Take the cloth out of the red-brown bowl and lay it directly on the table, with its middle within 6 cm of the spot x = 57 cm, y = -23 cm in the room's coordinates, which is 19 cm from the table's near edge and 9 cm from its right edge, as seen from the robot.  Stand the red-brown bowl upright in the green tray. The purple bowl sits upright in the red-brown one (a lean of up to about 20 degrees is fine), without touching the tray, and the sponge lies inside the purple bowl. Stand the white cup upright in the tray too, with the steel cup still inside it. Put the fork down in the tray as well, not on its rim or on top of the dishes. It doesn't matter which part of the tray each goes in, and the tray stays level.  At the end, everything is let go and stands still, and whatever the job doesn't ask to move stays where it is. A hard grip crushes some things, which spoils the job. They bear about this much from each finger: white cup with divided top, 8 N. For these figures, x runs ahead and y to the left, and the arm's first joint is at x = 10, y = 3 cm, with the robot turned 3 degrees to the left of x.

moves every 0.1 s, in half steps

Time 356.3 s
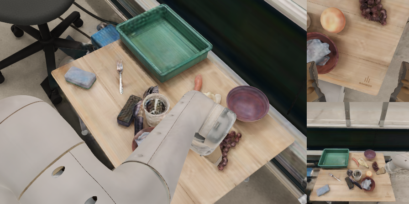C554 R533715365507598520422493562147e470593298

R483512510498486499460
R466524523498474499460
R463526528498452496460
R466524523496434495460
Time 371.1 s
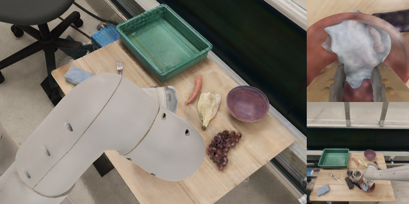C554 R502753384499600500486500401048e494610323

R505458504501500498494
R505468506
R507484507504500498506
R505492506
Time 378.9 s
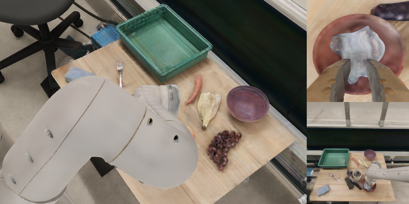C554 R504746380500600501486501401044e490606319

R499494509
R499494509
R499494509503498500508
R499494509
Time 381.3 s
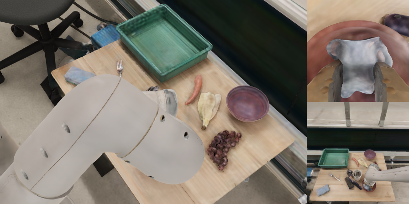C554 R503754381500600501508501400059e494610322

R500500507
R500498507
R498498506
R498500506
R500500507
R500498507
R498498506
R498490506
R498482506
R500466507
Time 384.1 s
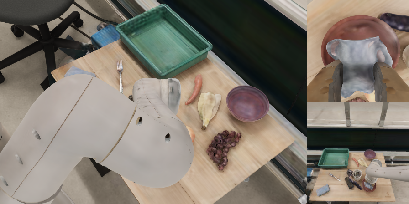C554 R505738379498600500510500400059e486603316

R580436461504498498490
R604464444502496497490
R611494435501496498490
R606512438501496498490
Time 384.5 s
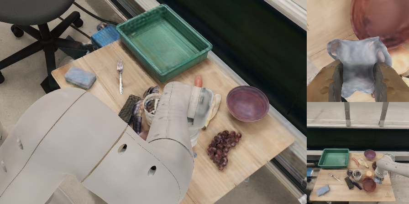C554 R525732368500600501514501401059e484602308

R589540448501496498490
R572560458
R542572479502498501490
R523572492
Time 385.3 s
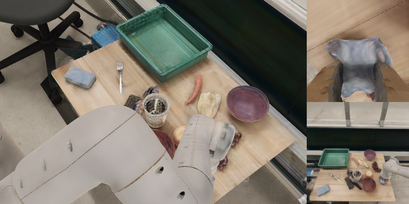C554 R538754359499600501516501401059e496616308

R503508510501498498518
R503500510501498498518
R503496510501498498513
R501496508
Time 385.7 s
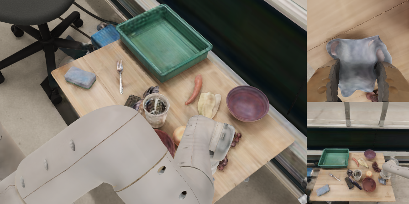C554 R538755359499600501517501401075e496616309

R501496508
R501496508
R503496510
R503496510
R503498507
R501498506
R501496506
R503496507
R501496506
R501496506
R503496507
R503496507
R501498506
R501498506
R501496506
R503496507
R503472507
R501448506
R487418511506502499470
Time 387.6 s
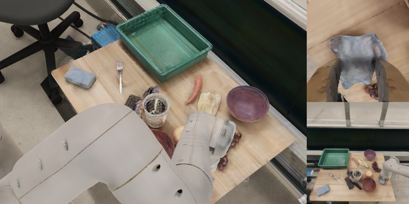C554 R537749359499600501517501401069e493613307

R472402512512502501470
R430420519522502501483
R394448525529504501500
R382474521528502503500
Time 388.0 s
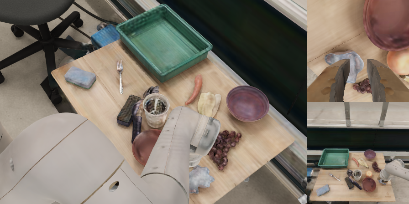C554 R521736364497598517515517403046e480604297

R390486519525502503500
R417504516516502502500
R442514512507502500500
R471508509
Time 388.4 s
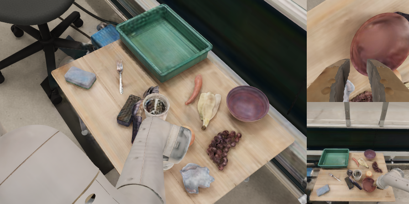C554 R505738366496596526512527404046e474601292

R491500506
R501496506
R501496506
R501496506
R501496506
R501496506
R501496506
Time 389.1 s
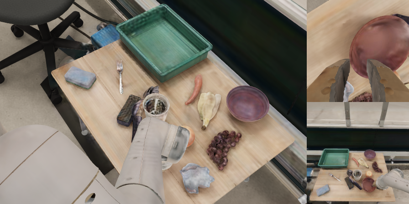C554 R505738366496596527513527405046e474601292

R500496503
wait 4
R500520500
R500540500
R497550498
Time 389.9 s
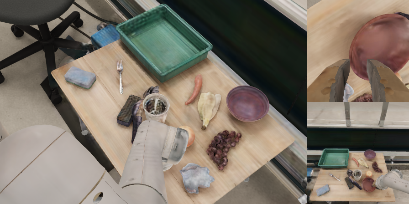C554 R505742367497596527513527405046e476603293

R497548498
R497536498
R497528498
R498516499500500500460
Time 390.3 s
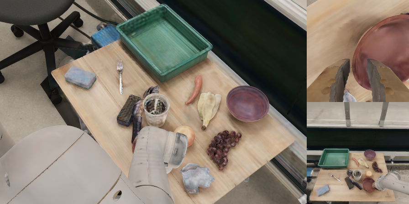C554 R505748367497596527513528405039e480606294

R497510498500500500460
R498506496500500500469
R500504497499500502489
R500504497499500502494
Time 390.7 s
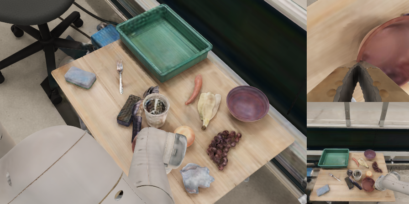C554 R505748367497596528513528405007e481607295

R500504497499500502494
R500504497500500500494
R500504497
R500504497
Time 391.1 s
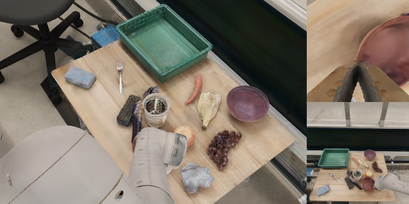C554 R505748367497596528513528405007e481606294

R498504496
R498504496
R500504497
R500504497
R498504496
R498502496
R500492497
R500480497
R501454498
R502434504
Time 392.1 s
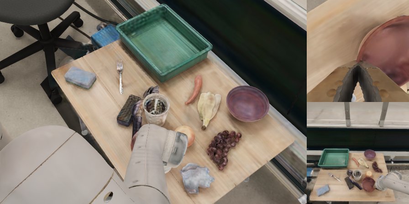C554 R504743366496596527513527405007e477603293

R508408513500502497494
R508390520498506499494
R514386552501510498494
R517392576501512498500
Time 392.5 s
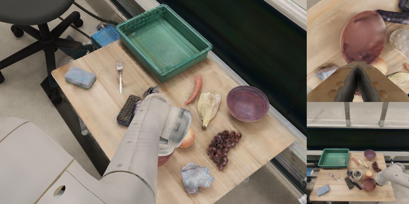C554 R506722373497596527507527404000e468596294

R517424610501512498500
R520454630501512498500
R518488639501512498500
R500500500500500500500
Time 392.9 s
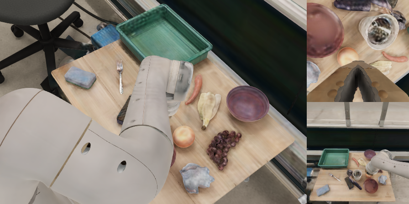C554 R509714394500596528499528404000e474594305

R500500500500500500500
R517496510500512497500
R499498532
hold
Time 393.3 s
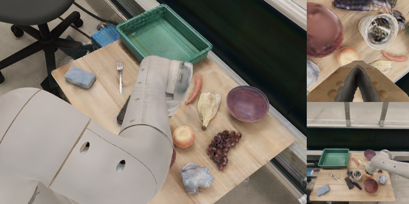C554 R510713395502596528497528404000e473594304

hold
R496506478500500500540
R490512456500500500540
R484520427502500501539
R481524410504500501519
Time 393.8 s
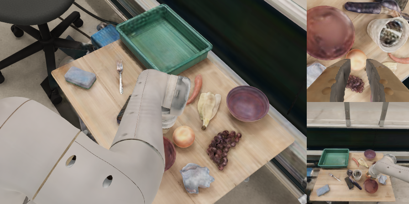C554 R508717385501596529498529404046e469594299

R478536390504502501506
R475542384504502501500
R480562404
R484578430503502502500
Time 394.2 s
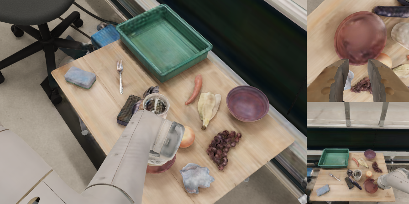C554 R504727365502595532498532405049e462594288

R487574463
R494562481
R497534498
R496514499
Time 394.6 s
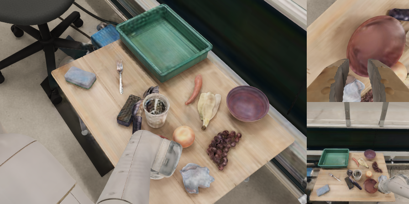C554 R503737362501594533497533406049e468599287

hold
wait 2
R501526498
R501550498
R496560499
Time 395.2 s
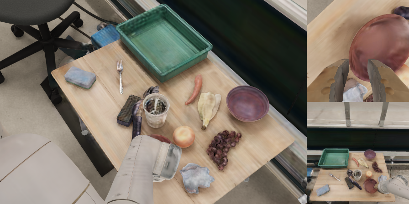C554 R504743362502594533497533406049e472602288

R496558499
R497544500
R496532499
R497516500500500500460
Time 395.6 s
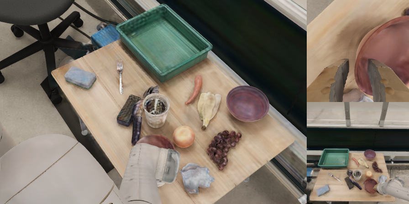C554 R503751362501594533497533406042e478606290

R498508499500500500460
R500502500500500500465
R500502500500500500485
R500500500500500500492
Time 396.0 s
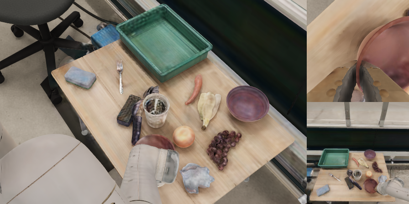C554 R503751362501594533497533406009e478606290

R498500499500500500492
R498500499500500500492
R500490500
R500482500
R501466498
R502456501
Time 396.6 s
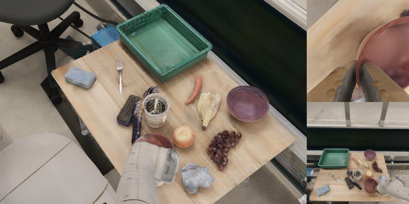C554 R502747361500594533497533406009e476604290

R504470501
R505486504
R502496501
R502496501
R502496501
R502496501
R502496501
R502496501
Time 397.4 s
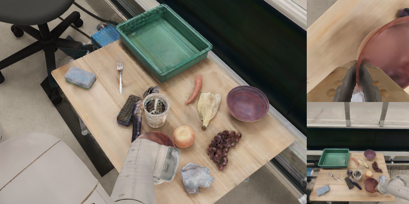C554 R503745361501594533497533406009e473602289

hold
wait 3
R500474503
R500448503
R508414520501504498492
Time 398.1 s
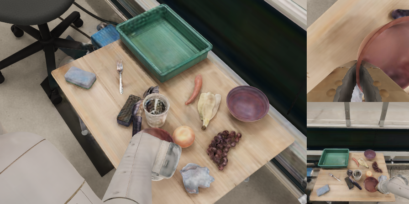C554 R503737362500594533496533406009e469599289

R508394533501506498492
R516398570501510498492
R520414598500514497492
R517450630501510498492
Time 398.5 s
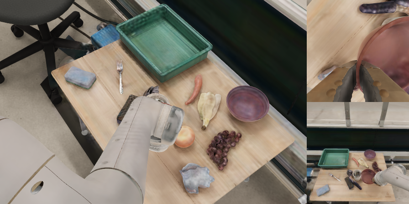C554 R506719377504594533487533406009e464593294

R519476642501510498492
R516498642500512500492
R516506642500512500492
R516510642500512500492
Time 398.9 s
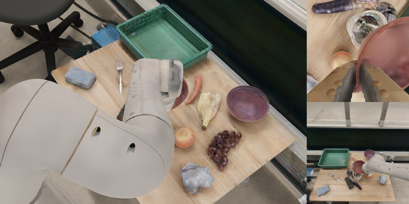C554 R511717406509594532477534409009e477595312

R515512644500512500492
R513512643499512502492
R515512644499512502492
R516512642500512500492
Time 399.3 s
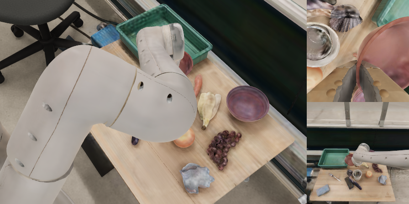C554 R515718435512594531468533412009e489602335

R514512641500514500492
R516512642499514502492
R516514642499512502492
R516532639500514500492
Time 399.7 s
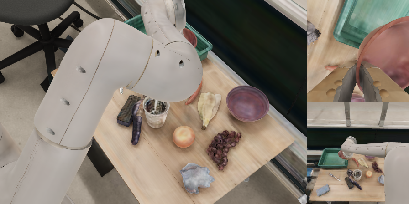C554 R519719463515594530458534416009e494611359

R515546634500514500492
R509576607497512500492
R508598585498510499492
R504604550
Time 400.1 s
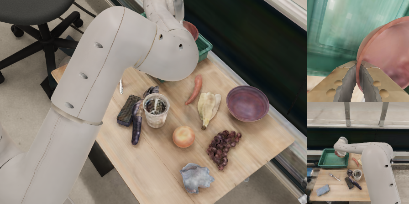C554 R521733484518594529451534420009e496623380

R501598526499502502492
R501580508
R500566500
R500544500
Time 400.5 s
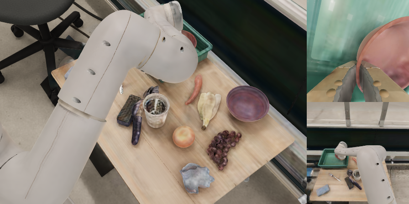C554 R522747486517594528450533420009e497631387

R501534498
R500518500498500499536
R500510500500500500536
R500504500500500500526
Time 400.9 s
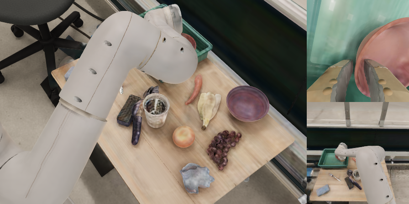C554 R521750486517594528450533420039e497633388

R500504500500500500507
R501504498
R501504498
R501504498
R501504498
R501504498
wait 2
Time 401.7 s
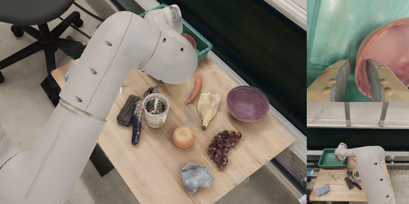C554 R521750486517594528450533420043e497632387

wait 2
R500478500
R500454500
R510424490501502498500
R518408478
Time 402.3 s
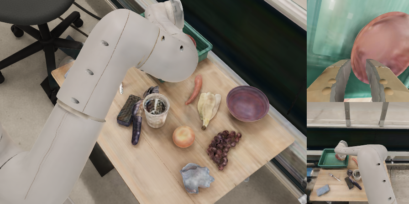C554 R523741484518594528450533420043e497628384

R545422444501512498507
R565444416501520498507
R578470398501524498500
R580482395501526498500
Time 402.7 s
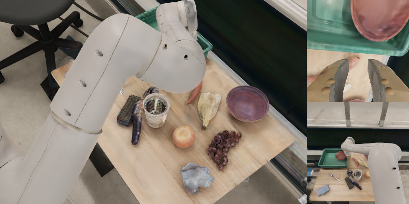C554 R536732467522594526439534428049e498620370

R582490394501526498500
R582490396501524498500
R583492395501524498500
R580494395501526498500
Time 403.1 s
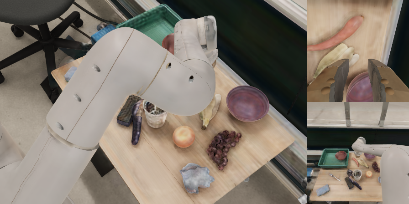C554 R553731446527594522428535440049e500617356

R582496394501526498500
R580498395501526498500
R574506403501522498500
R567514413500518500500
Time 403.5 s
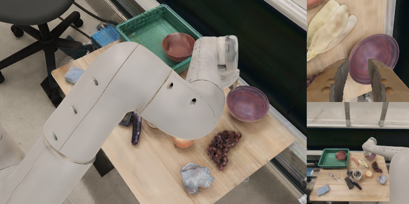C554 R568731426532593518419537453049e501617346

R544528438500510500500
R528536461
R509524484
R502510494
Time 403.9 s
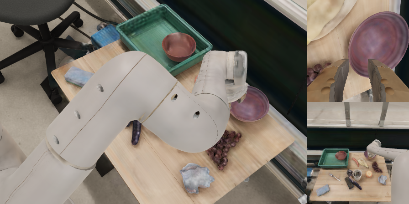C554 R573737419532593517418536456049e503620343

hold
hold
R500522503
R500546503
R497558500
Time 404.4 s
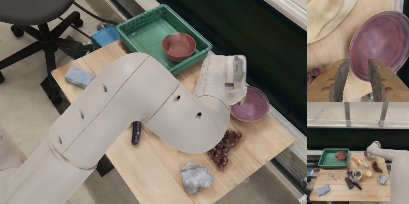C554 R574742419533593517418537456049e505622344

R496554502
R497540500
R496530499
R497516500500500500460
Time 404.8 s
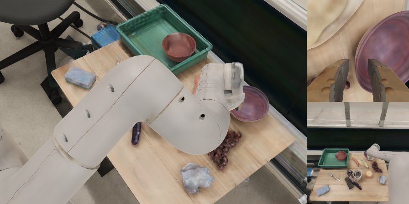C554 R574749419533593517418537456043e506626346

R496508502499500502460
R498502503499500502465
R499500502500500500484
R499500502500500500495
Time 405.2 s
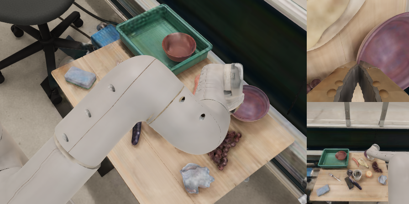C554 R573750419532593517418536456006e507626346

R499500502500500500495
R499490502500500500495
R499480502
R499464502
R500454503
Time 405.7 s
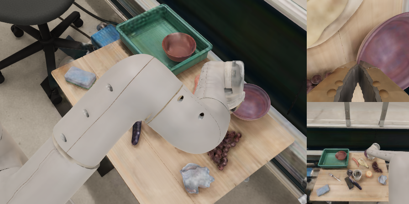C554 R573746419532593516418536456006e506625345

R500468503
R498486503
R498494503
R498494503
R498496503
R498496503
R498496503
R498496503
R499496502
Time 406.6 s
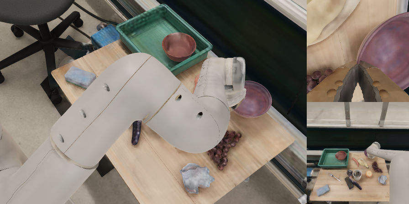C554 R573743419532593517418536456006e505623345

hold
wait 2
R498474503
R496450505
R481426530501490498495
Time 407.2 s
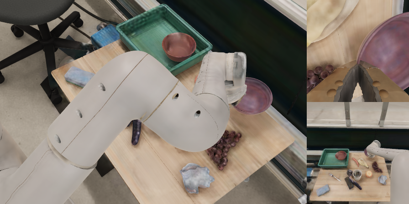C554 R572737420532593517418536455006e503620344

R463416552501482498495
R438430583503474500495
R422452602500468500495
R411478611500466500495
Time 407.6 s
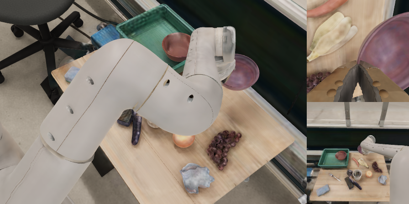C554 R560725436528593523428536440006e499614348

R408490614502466501495
R409496612500466500495
R409496612500466500495
R409500612500466500495
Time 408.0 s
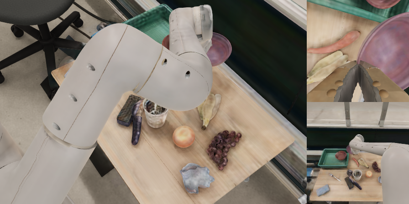C554 R542723458522593529445537425006e498615359

R411504611500466500495
R415518604502468501495
R421530596500472503495
R440552570499482502495
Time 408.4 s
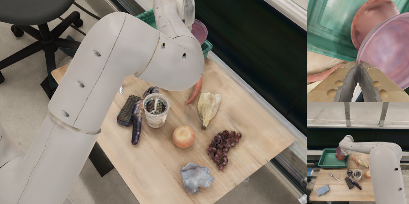C554 R526727478515593533462537415006e497619372

R455564552500490500495
R477564525
R493558507
R501544498
